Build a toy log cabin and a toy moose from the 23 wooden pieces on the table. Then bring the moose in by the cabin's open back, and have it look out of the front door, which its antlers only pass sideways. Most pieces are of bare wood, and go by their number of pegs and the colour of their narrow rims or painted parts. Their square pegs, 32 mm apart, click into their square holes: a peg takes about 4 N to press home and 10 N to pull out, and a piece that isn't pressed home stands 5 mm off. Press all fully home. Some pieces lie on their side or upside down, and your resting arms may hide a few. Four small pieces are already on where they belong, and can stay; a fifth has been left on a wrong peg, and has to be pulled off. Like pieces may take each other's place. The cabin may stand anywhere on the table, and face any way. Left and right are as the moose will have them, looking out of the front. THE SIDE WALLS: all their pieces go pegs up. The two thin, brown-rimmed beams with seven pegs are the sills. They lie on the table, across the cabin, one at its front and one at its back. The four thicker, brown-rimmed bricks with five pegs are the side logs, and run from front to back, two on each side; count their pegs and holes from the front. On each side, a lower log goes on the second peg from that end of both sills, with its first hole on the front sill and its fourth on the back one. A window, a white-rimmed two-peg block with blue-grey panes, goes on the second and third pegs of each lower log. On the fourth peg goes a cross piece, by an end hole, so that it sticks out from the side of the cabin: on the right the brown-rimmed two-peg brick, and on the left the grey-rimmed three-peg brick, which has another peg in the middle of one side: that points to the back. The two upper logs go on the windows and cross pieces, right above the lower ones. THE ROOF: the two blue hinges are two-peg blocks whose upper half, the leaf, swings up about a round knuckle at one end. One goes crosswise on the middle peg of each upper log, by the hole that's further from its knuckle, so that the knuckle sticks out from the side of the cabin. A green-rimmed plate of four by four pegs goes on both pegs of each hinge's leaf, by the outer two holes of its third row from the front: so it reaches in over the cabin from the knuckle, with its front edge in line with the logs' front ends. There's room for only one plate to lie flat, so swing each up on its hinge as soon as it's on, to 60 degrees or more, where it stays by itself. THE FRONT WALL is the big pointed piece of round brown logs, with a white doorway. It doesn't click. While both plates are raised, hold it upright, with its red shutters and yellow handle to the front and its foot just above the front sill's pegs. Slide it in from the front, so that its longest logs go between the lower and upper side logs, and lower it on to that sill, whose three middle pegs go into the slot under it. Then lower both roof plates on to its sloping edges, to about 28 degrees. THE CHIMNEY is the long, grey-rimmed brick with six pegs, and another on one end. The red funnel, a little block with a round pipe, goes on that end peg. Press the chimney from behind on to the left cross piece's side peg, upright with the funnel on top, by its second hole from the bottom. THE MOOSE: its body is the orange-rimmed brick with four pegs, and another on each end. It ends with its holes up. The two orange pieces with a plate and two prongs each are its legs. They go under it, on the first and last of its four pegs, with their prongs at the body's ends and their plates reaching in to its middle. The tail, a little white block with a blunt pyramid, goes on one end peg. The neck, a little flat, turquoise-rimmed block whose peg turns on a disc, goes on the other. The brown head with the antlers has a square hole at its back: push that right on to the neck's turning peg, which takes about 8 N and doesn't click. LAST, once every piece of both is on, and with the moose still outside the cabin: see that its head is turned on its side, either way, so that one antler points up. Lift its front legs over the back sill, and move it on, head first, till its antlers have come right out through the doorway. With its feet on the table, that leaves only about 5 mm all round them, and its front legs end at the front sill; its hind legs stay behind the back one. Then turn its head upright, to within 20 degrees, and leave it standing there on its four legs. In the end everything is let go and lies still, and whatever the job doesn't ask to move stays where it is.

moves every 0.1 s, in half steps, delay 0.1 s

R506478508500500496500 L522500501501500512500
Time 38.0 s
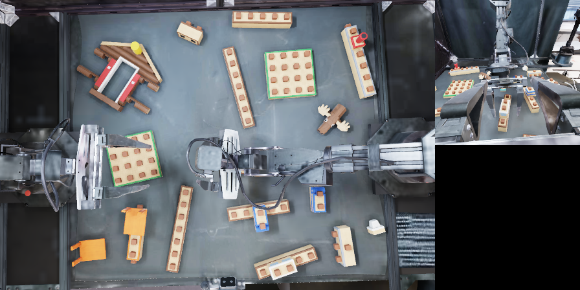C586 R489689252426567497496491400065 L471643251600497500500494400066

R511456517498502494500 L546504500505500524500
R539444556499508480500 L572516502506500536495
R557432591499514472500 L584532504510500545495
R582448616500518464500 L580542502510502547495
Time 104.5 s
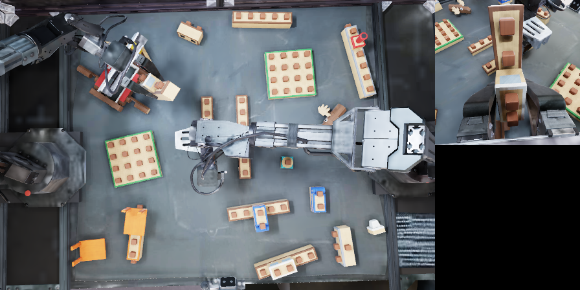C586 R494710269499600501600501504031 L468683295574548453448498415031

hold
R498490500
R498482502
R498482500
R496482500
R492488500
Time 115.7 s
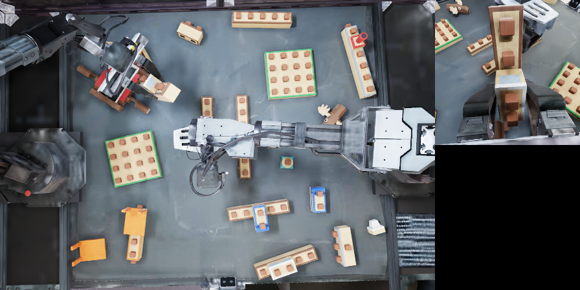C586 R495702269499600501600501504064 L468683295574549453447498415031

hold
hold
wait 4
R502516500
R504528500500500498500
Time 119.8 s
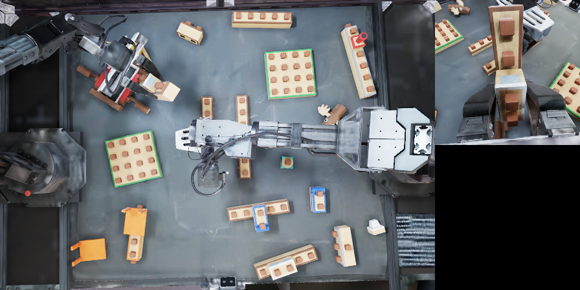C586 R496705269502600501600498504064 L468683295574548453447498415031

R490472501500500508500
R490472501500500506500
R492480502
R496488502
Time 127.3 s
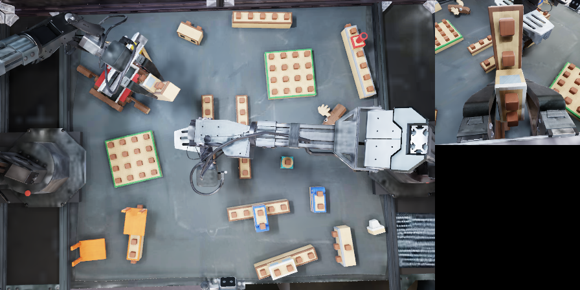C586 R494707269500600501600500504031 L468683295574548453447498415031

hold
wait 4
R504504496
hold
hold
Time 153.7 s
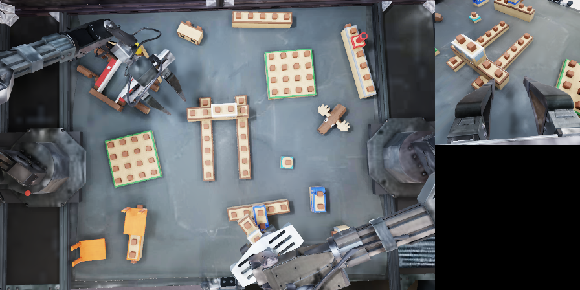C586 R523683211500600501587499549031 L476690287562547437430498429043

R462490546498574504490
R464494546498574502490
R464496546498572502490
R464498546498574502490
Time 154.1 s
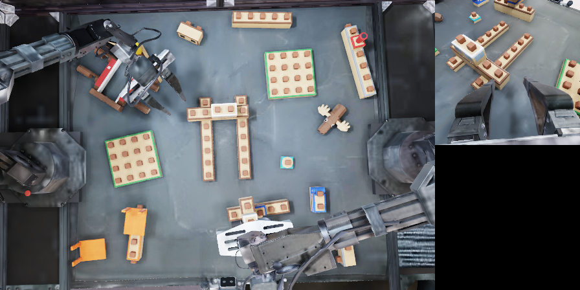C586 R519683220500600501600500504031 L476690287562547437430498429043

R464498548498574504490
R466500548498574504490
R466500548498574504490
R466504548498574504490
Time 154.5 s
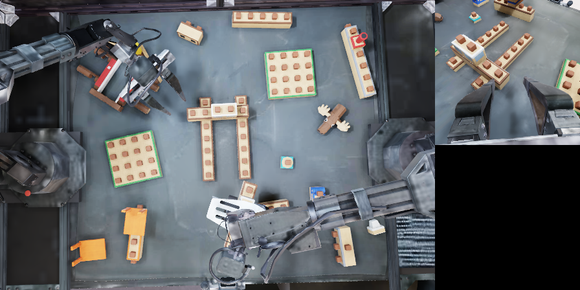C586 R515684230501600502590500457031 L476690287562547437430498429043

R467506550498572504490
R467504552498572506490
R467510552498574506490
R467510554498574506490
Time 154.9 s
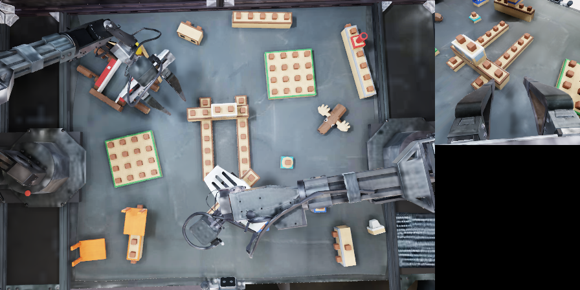C586 R512686239501600501561500421031 L476690287562547437430498429043

R467514552500570506490
R467516550500568506490
R470518545500558506490
R474520541500550506490
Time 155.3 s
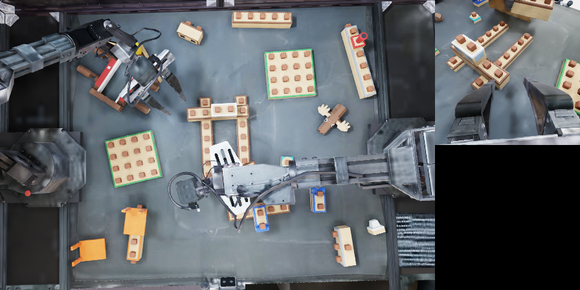C586 R510690248501600501522501403031 L476690287562547437430498429043

R477530529500534506490
R483540519500522504490
R490542509500510502490
R492538504
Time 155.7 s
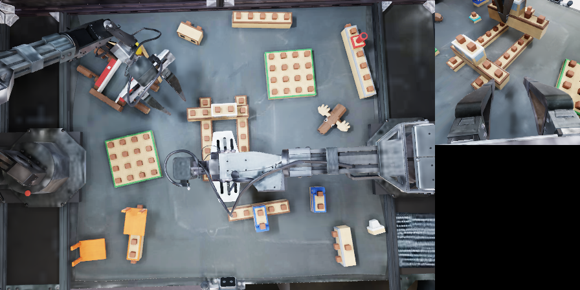C586 R508696252500600501506501400031 L476690287562547437430498429043

R492522502
R492510502
R492502502
R492500502
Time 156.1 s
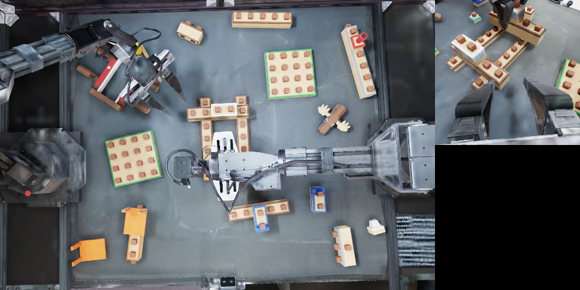C586 R508699252500600501505501400031 L476690287562547437430498429043

R492500502
R492502502
R494500502
R494498502
R494498502
R494496502
R494496502
R496496502
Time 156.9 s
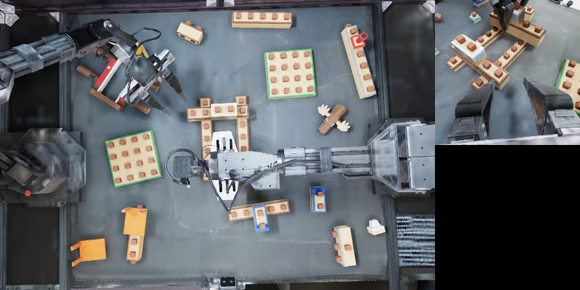C586 R507699252500600501505501400031 L476690287562547437430498429043

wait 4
R504500504
R508502506498502500490
R512504509
R514504509498504498490
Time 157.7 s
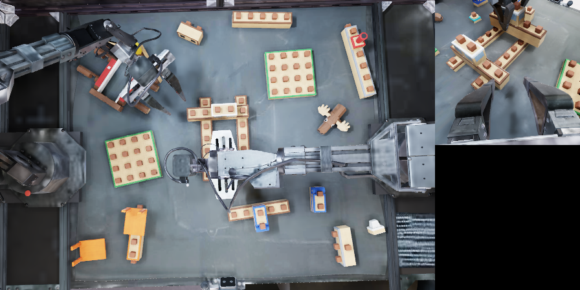C586 R507700253499600500504500400031 L476690287562547437430498429043

R512504507
R510502503
R510502499
R506500498
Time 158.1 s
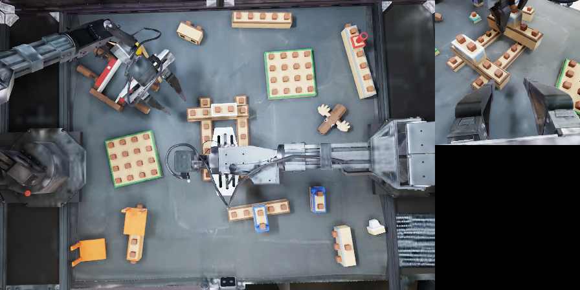C586 R508701254500600500503500400031 L476690287562547437430498429043

R508500498
R508500498
R506500498
R504498498
R502496498
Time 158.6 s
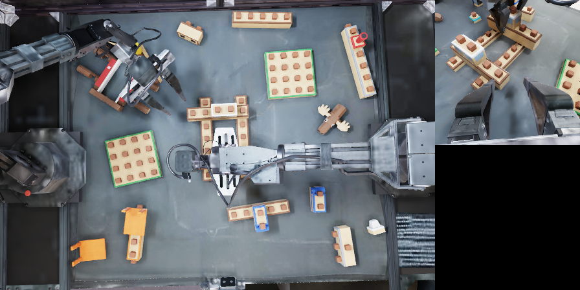C586 R508701254501600500503500400031 L476690287562547437430498429043

R502496498
R500494498
R500494498
R498494498
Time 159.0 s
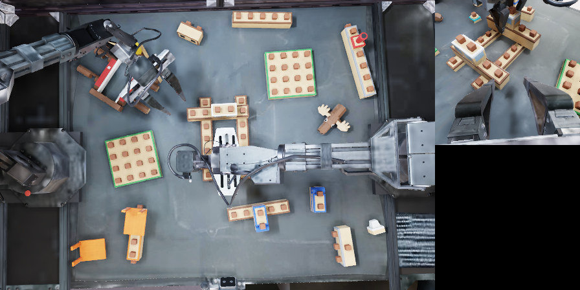C586 R509701254501600500503500400031 L476690287562547437430498429043

R498496498
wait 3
R500500500
R500502500
R500506502
R500510500
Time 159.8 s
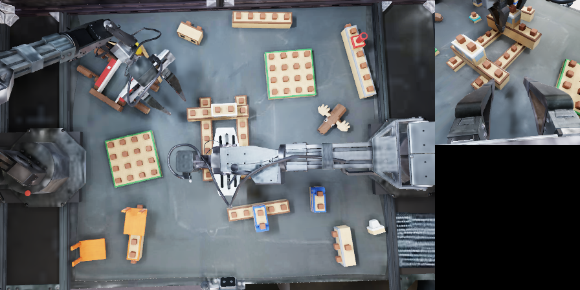C586 R508701254500600500503500400031 L476690287562547437430498429043

R500514498
R500516498
R502516498
R502514500
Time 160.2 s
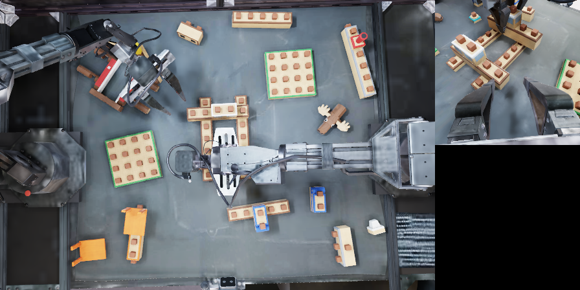C586 R508701254499600500503500400031 L476690287562547437430498429043

R502514500
R502514500
R504514500
R504514498
R504514500
R504514500
R502510500
R504510500
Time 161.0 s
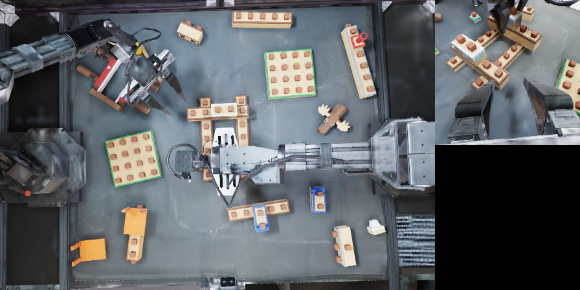C586 R508702254499600500503500400031 L476690287562547437430498429043

R502506500
R502508500
R502508500
R502506500
R502506500
R502506500
R502506500
R502508500
R502506500
R502506500
R502506502
R502500500
R504494500
R502488498
R500482498
R496478494
R494474492
R492476492
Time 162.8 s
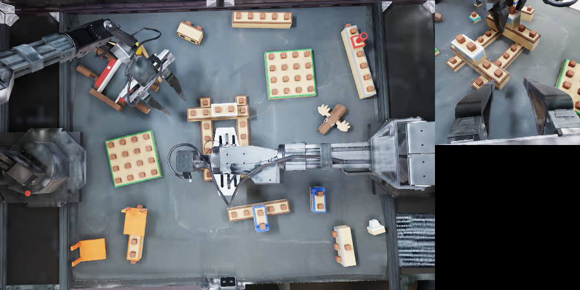C586 R509701254502600500503500400031 L476690287562547437430498429043

R490478492
R488480491
R490480492
R490480492
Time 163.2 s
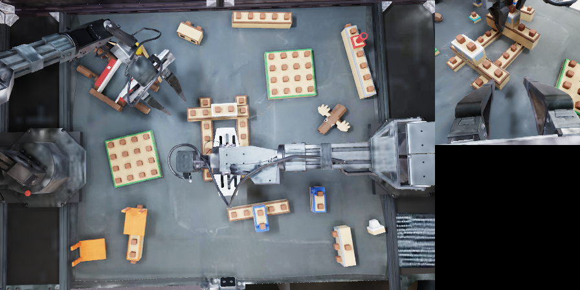C586 R509701254502600500503500400031 L476690287562547437430498429043

R492482496
R492486498
R494486500
R498490500
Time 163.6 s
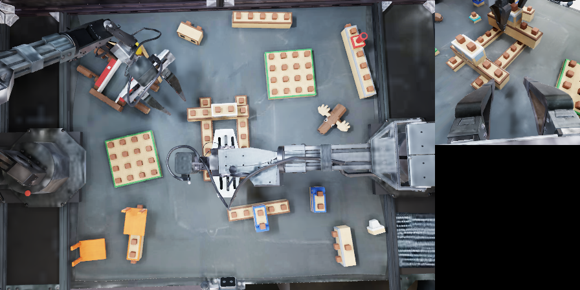C586 R508700253501600500503500400031 L476690287562547437430498429043

R498490500
R498494500
hold
hold
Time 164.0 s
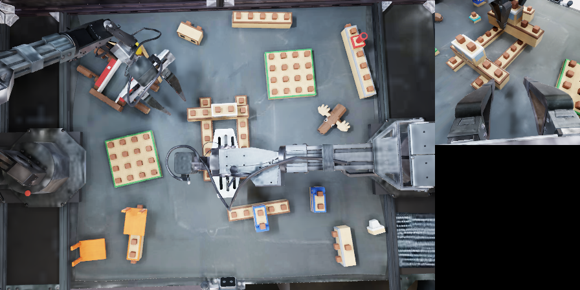C586 R508698253500600500503500400031 L476690287562547437430498429043

hold
R504502504
R508504508498498502490
R508506508
R510512508
R510516508
R509518512
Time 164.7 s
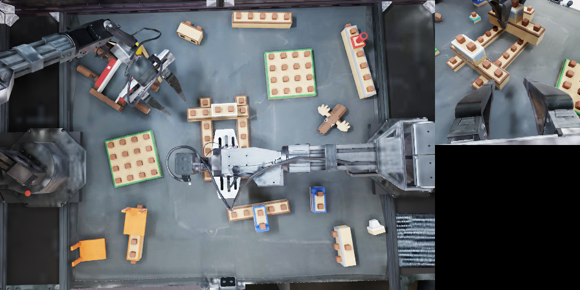C586 R508698253498600499503499400031 L476690287562547437430498429043

R509514510
R509514510
R509512510
R507510510
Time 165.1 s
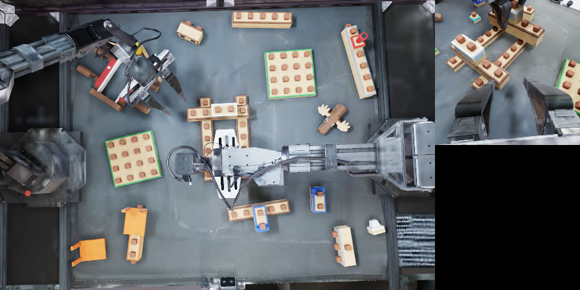C586 R508699253498600499504499400031 L476690287562547437430498429043

R509510510
R507510510
R508508508
R504506506
R502506504
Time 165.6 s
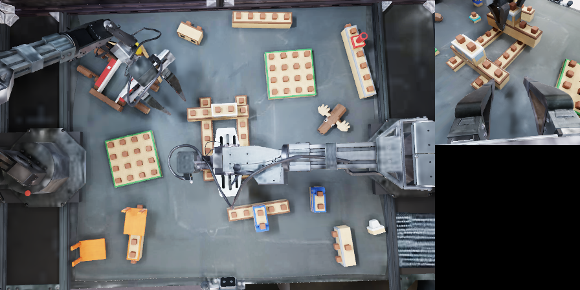C586 R509700254499600499504499400031 L476690287562547437430498429043

R502504502
R502504500
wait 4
R500506500
R498508502
R500510502
R502514500
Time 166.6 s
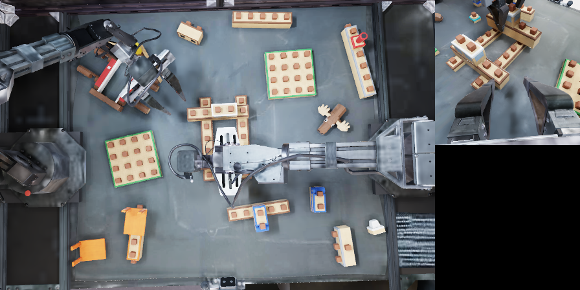C586 R509700254498600499504499400031 L476690287562547437430498429043

R502512500
R502510500
R502510500
R502510500
R502510500
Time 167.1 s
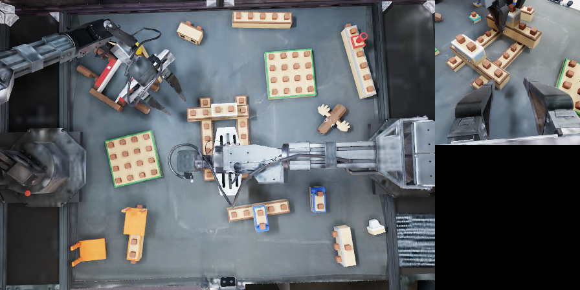C586 R509701254498600499504499400031 L476690287562547437430498429043

R502506502
R502504500
hold
hold
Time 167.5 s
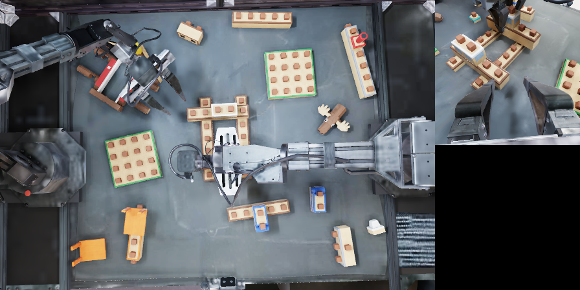C586 R509702254499600499504499400031 L476690287562547437430498429043

hold
R498506500
R498510500
R498510502
R498510502
R498510500
R498510502
R498510500
R498510500
R498508500
R498510500
R498510500
R498510502
R498510500
R500510500
R500510500
R500502500
R502496502
R502492500
R502486498
R496480494
R493476490
R490476492
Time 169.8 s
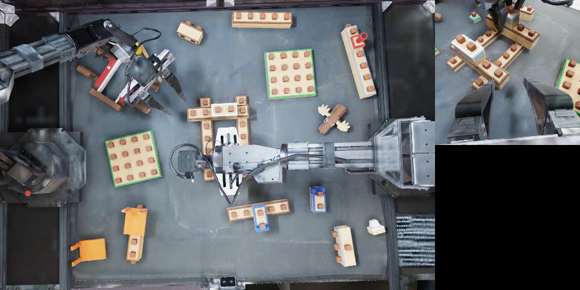C586 R510701254501600499504499400031 L476690287562547437430498429043

R488482493
R490482494
R490484494
R490484494
R490484494
R492486494
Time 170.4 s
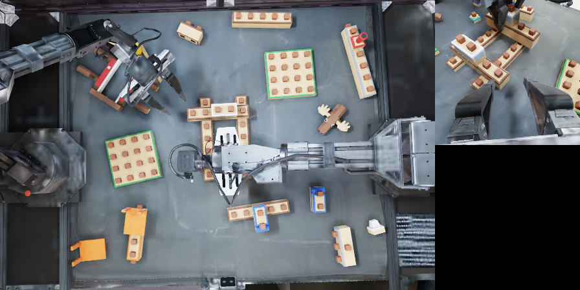C586 R509700254501600499504499400031 L476690287562547437430498429043

R494490494
R496490496
R498492496
R498492500
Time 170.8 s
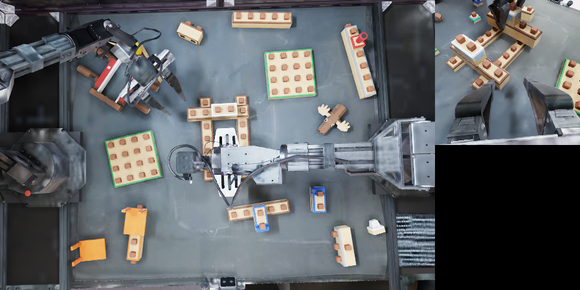C586 R509699253500600499504499400031 L476690287562547437430498429043

R498494498
R498496502
hold
hold
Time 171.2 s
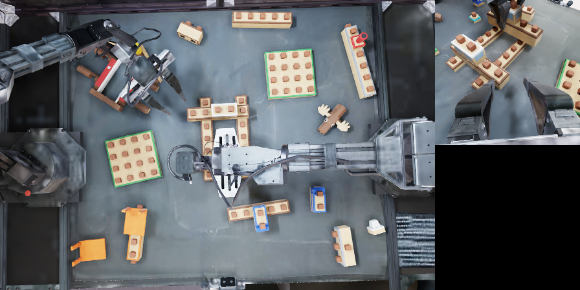C586 R509699253499600499504499400031 L476690287562547437430498429043

hold
R502502504
R503506510
R504508508
R504510508
R506512506
R506514506
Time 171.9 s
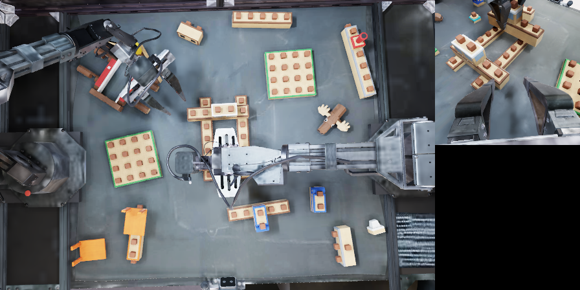C586 R508699253498600499504499400031 L476690287562547437430498429043

R508514506
R510514506
R510514506
R510512506
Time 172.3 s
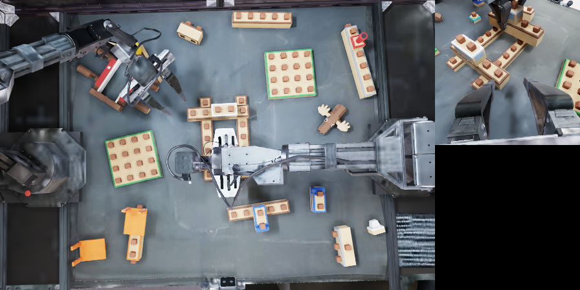C586 R508699253498600499504499400031 L476690287562547437430498429043

R510514506
R510514506
R508510506
R504508504
R502506506
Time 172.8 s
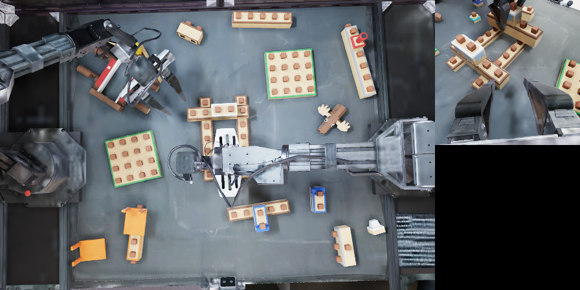C586 R509700253499600499504499400031 L476690287562547437430498429043

R502504504
R502504502
R502504502
R500504500
R502504500
hold
hold
R500504500
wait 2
